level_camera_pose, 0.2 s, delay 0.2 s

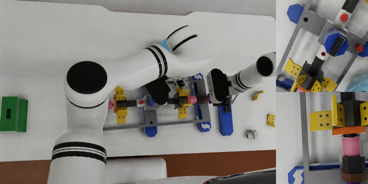R 416 813 186, 0 100 -5, -11 5 99, 22. L 241 722 228, 24 96 12, -54 3 84, 36. Camera 892, 16 96 23, 99 -17 0
R604703297500600495489505599022 L560680307524596512446503584036

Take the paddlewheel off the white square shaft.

R604703297500600495489505599000 L562682299532594508470502595036
